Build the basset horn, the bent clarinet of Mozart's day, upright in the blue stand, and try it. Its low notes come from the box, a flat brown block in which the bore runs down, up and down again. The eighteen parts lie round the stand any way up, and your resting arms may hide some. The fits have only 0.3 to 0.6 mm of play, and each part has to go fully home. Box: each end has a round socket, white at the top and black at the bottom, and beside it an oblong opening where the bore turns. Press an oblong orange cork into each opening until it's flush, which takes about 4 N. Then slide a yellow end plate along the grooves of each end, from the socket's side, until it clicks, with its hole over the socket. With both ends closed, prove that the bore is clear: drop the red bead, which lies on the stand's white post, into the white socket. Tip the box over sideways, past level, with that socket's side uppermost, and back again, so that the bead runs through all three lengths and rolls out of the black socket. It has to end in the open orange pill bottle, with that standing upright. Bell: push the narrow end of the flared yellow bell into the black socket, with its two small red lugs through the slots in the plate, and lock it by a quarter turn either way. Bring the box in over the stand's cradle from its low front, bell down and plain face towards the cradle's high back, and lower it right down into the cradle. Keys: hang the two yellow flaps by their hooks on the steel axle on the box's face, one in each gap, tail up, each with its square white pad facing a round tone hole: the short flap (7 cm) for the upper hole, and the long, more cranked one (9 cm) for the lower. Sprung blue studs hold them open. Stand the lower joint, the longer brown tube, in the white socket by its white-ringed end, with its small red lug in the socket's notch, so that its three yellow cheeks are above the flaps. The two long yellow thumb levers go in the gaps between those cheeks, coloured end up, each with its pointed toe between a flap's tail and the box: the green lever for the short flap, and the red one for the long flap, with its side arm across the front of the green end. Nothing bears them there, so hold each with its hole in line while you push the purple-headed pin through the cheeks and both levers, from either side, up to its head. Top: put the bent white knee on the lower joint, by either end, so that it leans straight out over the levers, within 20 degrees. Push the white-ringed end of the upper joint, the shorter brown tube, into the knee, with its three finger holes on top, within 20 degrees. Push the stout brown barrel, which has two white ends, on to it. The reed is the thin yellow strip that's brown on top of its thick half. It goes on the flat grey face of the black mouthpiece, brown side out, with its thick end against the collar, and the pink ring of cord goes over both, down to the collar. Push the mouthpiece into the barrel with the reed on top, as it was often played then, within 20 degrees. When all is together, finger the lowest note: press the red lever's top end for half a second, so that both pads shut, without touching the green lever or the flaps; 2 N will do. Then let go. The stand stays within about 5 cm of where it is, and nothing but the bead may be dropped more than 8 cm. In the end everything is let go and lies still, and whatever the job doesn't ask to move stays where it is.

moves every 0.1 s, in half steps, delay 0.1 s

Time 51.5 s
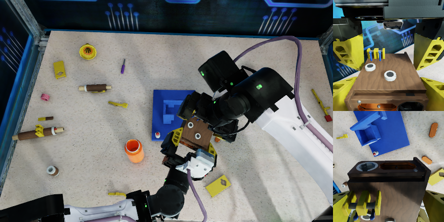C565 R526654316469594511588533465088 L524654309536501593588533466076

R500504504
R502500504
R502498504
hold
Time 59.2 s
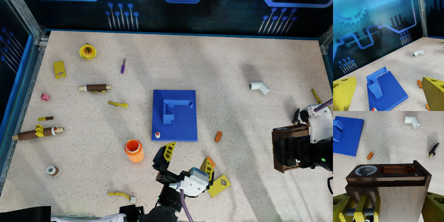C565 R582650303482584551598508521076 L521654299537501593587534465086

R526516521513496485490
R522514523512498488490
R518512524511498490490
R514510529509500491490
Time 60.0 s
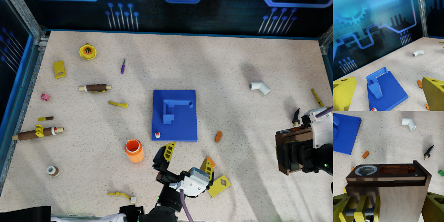C565 R585651302485583554597503524076 L521654299537501593587534465086

R506502522507500497490
R504498518
R503500510
R502502504
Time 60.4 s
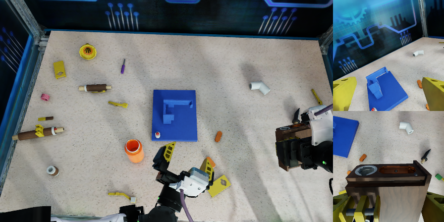C565 R585651305486581557597500524076 L521654299537501593587534465086

hold
hold
hold
L500494473496504497460
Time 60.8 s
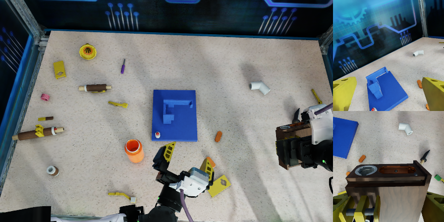C565 R586652306487581557597500523076 L521654299537501593587534465086

L499488447492508497460
L519476457479512493472
L534460484466512490491
L545472511457508490495
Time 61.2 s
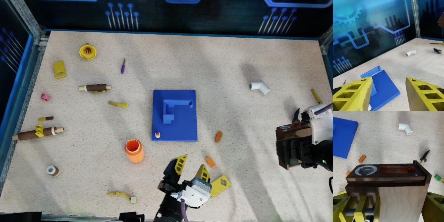C565 R586652306487581557597500523076 L524651293542504591587528459041

L551506518450508497500
L547550515445508506500
L545572511442508508500
L542588509439504512500
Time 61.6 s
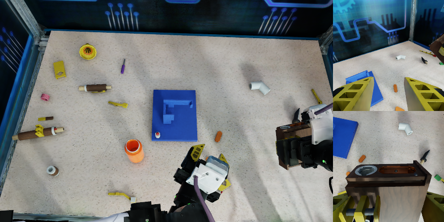C565 R586652306487581557597500523076 L533643296544517588588508454038

L533590509438498510500
L525586506439494507500
L517584503441490506500
L508584503441484506500
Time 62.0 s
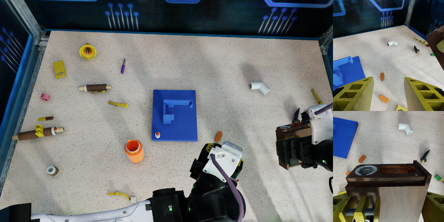C565 R586652306487581557597500523076 L542651298544539581589494455038

L501582502442480508500
L494580501444476507500
L487578500444474509500
L481578498445472511500
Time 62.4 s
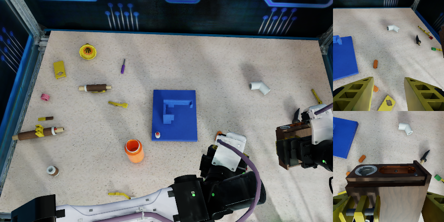C565 R586652306487581557597500523076 L546658300538558572592481466038

L478576495448470512500
L472574493449466514500
L469572491449464514500
L466570490451462514500
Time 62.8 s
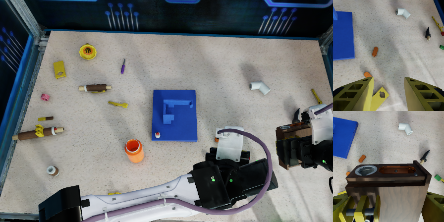C565 R586652306487581557597500523076 L549665301529573562596474485038

L462568490452460516500
L459568489454460520500
L456568488455458522500
L454570487456456523500
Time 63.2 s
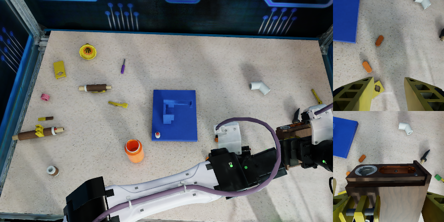C565 R586652305487581557597500523076 L550672302519584551596473509038

L450570484458454524500
L452572483459454526500
L451574481460454528500
L451558481468466526500
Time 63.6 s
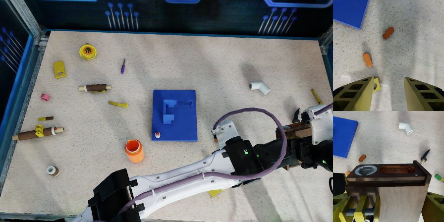C565 R586652305488582557597499523076 L551679303508591540592478532038

R494498501 L446544479476478525500
R484494499500494504490 L443538483481488525500
R485494501500494504490 L449532487484492523500
R487494500 L456528488488496521500
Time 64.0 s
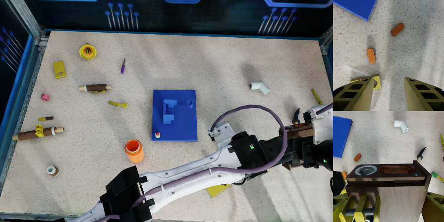C565 R588653305490582556598498520076 L550682302503594533588482543038

R489494501 L459528489490496520500
R491494500 L464524491491498518500
R494494501 L472522492492500515500
R496492502 L481516493494500512500
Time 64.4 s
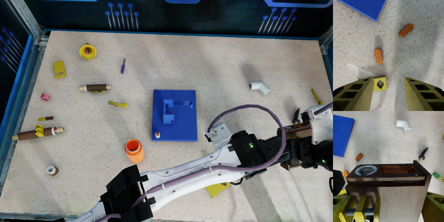C565 R587653305489582556597498522076 L547683301497595530588488545038

R498492501 L489510496497500508500
R501492502 L495506498
R501492502 L502498499
R499492503 L504496500
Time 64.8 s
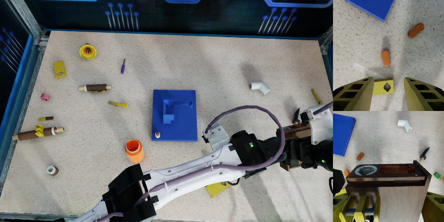C565 R586653305488583555597499523076 L544686300492596528589494546038

R501494502 L504494500
R501494502 L504496500
L505496502
L505496502
